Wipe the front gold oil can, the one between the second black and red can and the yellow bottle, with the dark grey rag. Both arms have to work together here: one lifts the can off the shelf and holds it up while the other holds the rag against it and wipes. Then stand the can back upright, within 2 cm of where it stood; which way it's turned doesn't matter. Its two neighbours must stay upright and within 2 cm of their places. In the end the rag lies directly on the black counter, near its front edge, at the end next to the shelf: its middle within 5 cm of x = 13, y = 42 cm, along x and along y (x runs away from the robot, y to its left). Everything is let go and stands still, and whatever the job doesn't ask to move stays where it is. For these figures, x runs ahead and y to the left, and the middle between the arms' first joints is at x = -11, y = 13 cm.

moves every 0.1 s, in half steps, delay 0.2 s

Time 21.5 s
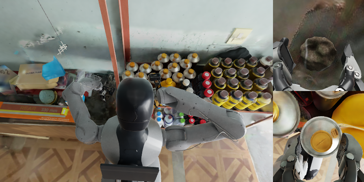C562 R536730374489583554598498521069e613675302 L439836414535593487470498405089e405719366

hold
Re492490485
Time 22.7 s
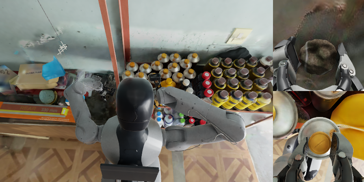C562 R536731374490583555598498521040e611673299 L439837414534593487469498405068e407719367

R500498500500500500461 L500500500500500500460
hold
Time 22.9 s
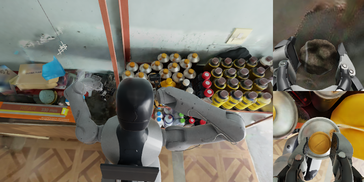C562 R536731374490583555598498521040e611672299 L439837414534593487469498405068e407719367

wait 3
R500494500 L496482501
R500488500 L492466499
R500476502 L488444504498496490490
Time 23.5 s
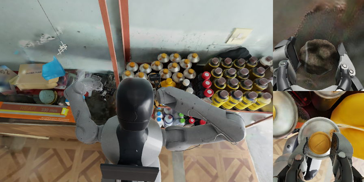C562 R536731374490583554598498521040e610672299 L439837413534593487469498405068e406718367

R499466506e478478465 L486430502495492483490
R499462508e473476460 L483426505497490482490
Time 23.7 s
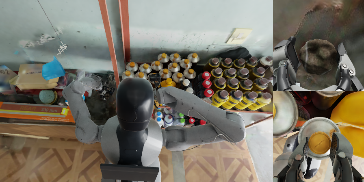C562 R537730373490584553598498521040e610672298 L438832413535593487470498405068e405715366

R503446506 L485410504496488476490
R503434504 L484394503495484470490
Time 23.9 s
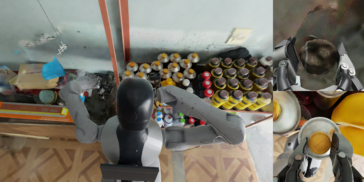C562 R536727373490584553598498522040e608670295 L436823414543589486473498404068e400711363

R499420504 L491386507497482470490
R499414504 L505384505499484470490e470452462
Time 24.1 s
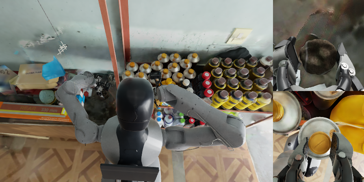C562 R537722373491585552598498521040e606668292 L435812414553584487478498402068e396708360

R498412502 L517384503503486469490e474450462
R498412502 L519386503503486471490
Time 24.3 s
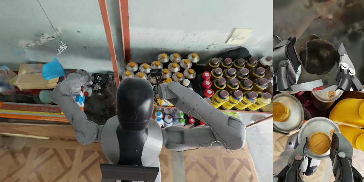C562 R537716373490585552598498521040e605667291 L435804414560579489483499402068e393705357

R502412502 L520384501503486471490
R508412501 L523382502505486469490
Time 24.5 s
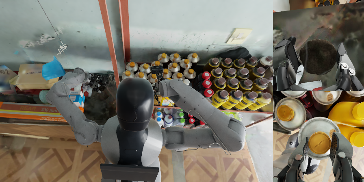C562 R537708372490585553598498521040e603666289 L437792414569572492488501401068e390700353

R508414501 L523384502503484469490
R506414501 L523384502503484469490e483466456
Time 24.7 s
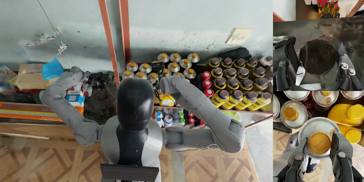C562 R538698372490584553598497522040e600664287 L439777415578563498494504400068e385696346

R503414504 L520384501505486471490e487464457
R501414504 L520384501503486471490
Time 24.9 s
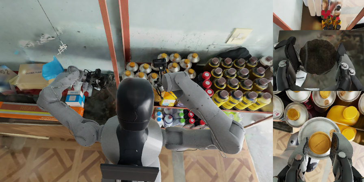C562 R539690371490584553598497522040e598663287 L442765415585553503501505400068e383693342

R493420519e449472500 L520384501503486471490
R485428531e441468511 L520386501503486471490
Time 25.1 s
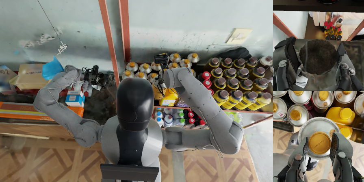C562 R539684371490584553598497522040e596661286 L443756415588547507505505400068e382691338

R485454543 L518402499504488475490e501466467
R481476548 L514420498503492481490
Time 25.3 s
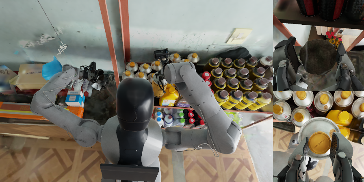C562 R537675374490584554598497522040e590658287 L446741416593534514513505401068e380688333

R479488548 L514424498501492482490
R485490531 L508452499500494488490
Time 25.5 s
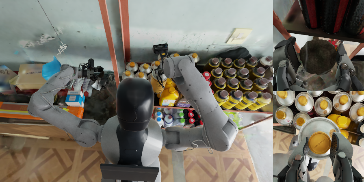C562 R536673377490584554598497521040e587656289 L447735415594529517516505401068e380686331

R483490531e467488511 L510454498502494489490
R480488540e460486516 L512438500501492484490e509474482
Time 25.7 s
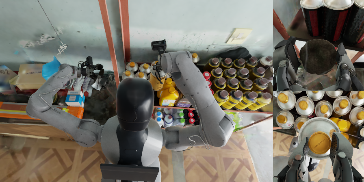C562 R535672381491584554598497521040e584655292 L448728415595523519519505402068e380684328

R482486551 L514424500503492481490e513468480
R489492534 L508454499502496489490
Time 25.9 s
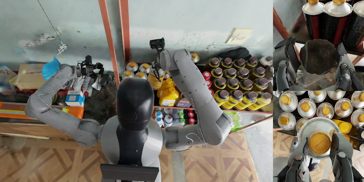C562 R532671385490584554598497522040e580654295 L449721416596516522522503403068e381681326

R487492532 L516456497502496488490
R482490541 L526440500501494482490
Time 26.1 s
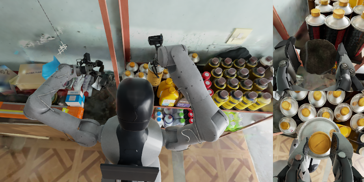C562 R531671389491584554598497521040e577653297 L450715416596512524524504403068e382679325

R479488548 L532430497501494482490
R485492531e469494519 L520458497502496489490
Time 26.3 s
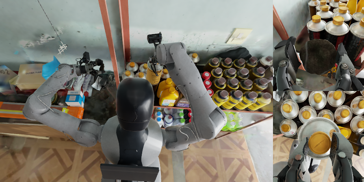C562 R530670391491584554598497521040e576653299 L451711416596507526526502403068e382678324

R485492531e466496518 L530468497502500489490
R484488541 L546460499501500482490
